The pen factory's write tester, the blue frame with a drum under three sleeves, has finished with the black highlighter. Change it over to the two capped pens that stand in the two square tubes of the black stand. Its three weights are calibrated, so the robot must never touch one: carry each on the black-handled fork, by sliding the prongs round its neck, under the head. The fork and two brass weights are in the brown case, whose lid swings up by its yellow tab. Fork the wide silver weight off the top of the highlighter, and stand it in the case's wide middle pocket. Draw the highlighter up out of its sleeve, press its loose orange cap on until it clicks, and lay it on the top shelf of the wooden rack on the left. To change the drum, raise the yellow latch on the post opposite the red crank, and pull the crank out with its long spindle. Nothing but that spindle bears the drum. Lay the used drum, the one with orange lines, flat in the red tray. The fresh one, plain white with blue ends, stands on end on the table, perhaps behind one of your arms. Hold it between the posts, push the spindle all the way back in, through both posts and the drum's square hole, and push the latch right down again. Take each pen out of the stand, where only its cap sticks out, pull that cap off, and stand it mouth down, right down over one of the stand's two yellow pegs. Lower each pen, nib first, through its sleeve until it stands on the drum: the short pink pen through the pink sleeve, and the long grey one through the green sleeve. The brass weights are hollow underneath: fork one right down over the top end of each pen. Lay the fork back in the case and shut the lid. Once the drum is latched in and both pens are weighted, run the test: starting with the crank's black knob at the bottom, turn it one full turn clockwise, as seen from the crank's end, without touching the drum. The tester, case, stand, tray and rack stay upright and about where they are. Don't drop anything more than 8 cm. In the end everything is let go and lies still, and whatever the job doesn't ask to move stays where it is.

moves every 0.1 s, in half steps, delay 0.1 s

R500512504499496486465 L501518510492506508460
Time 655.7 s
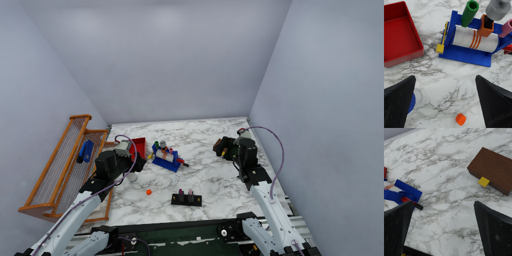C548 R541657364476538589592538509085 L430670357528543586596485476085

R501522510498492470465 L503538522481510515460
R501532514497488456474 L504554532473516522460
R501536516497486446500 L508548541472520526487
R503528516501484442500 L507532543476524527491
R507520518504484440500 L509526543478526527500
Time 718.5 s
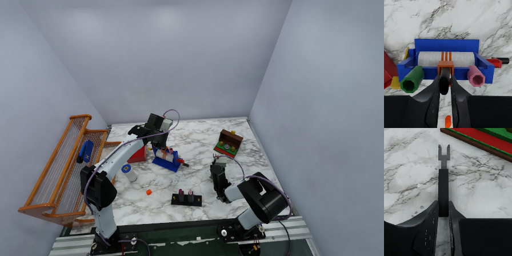C548 R536710365506539592600502493015 L461675382522582552592500462012

L488426473490500505490
L497416490500500500490
L506412506508500496490
L507408514523500487490
L507404510531500480490
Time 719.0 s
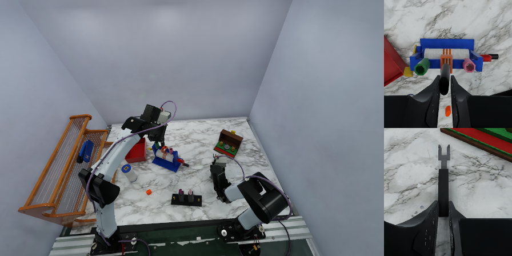C548 R536710365506539592600502493015 L461659382523580555592500462012

L479416491530494472490
L459402480531490458490
L437396476529484452490
L427398484527482450490
L448420491523488457490
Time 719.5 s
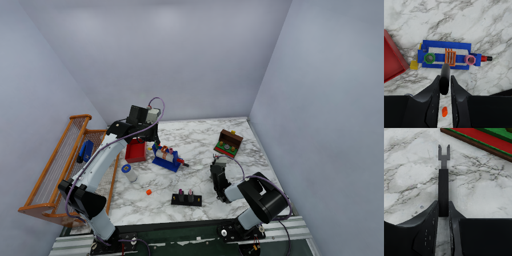C548 R536710365506539592600502493015 L453651378528572564595490469012

L455442487516490461490
L455454485514492463490
L455458485512492467490
L445442481516490463490
L445430479520490459490
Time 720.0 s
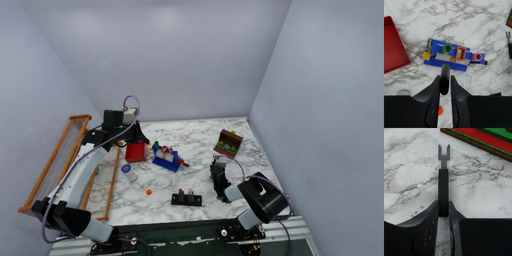C548 R536710365506539592600502493015 L439646374532563570595474481012

L461438482518494465490
L457438479518494463490
L457436479518494461490
L463450482516498465490
L459446482516496465490
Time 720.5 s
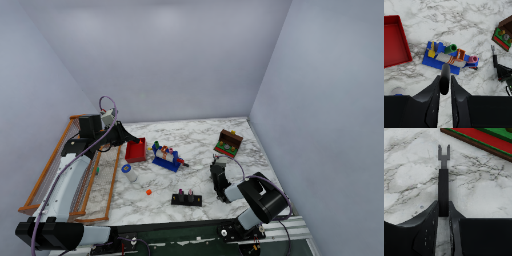C548 R536710365506539592600502493015 L426641370534553577589456490012

L471444482518500469490
L475448482516500471490
L475452484516500475490
L491458489515504481490
L497462490513506485490
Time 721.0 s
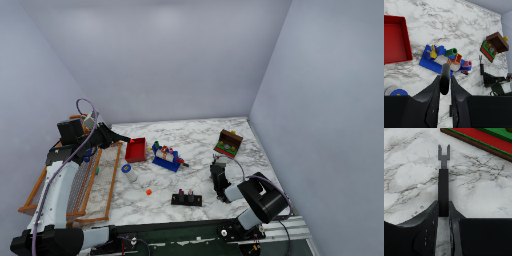C548 R536710365506539592600502493015 L417636367535545582582443496012

L498464492513506487490
L492464492513504487490
L491464489513504489490
L493464490513504489490
L495464490513504491490
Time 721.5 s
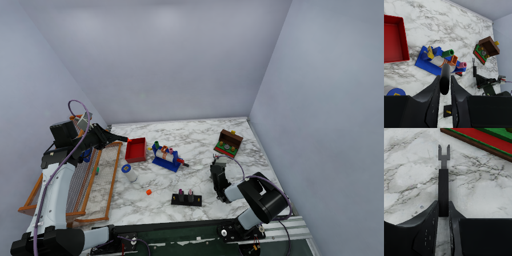C548 R536710365506539592600502493015 L414635366537541583577437497012

L495466490513504491490
L498470492512504493490
L502472494512506495490
L506474496512508499490
L508474496512508499490
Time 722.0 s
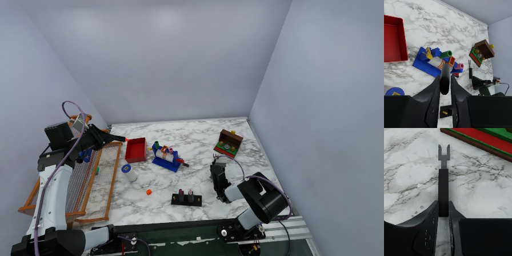C548 R536710365506539592600502493015 L412633365537539584574433498012

L506474496512506501490
L506476496510506501490
L506476496510506501490
L506476496510506501490
L506476496510506501490
L504476496510506501490
L506476496510506501490
L504476496510506501490
L504478498510506501490
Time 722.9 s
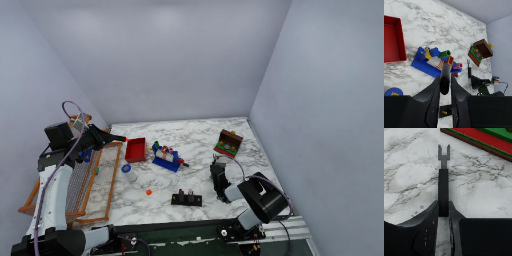C548 R536710365506539592600502493015 L412633365538538584574433497012

L504478498510504501490
L502478498510504501490
L502478498510504501490
L502480498508504500490
L502482498508504500490
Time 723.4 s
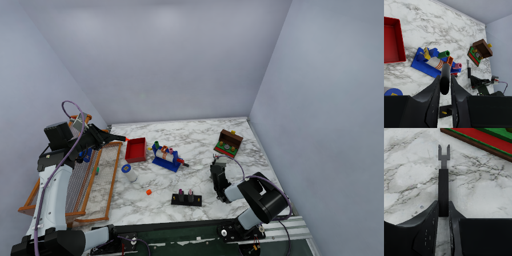C548 R536710365506539592600502493015 L413633364538538584574433496012

L502482498508504500490
L502482498508504500490
L502482498508504500490
L502482498508504500490
L502482498508504500490
L502486498506502500490
L502490498
L502494500
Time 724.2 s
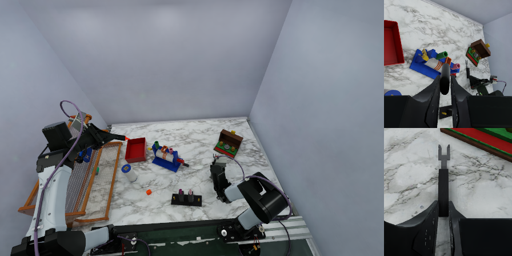C548 R537710365506539592600502493015 L413631364540535585574433493012

hold
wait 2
R500500500502500500520
R500500500502500500520
R504512492496502496519
R511522485490502493500
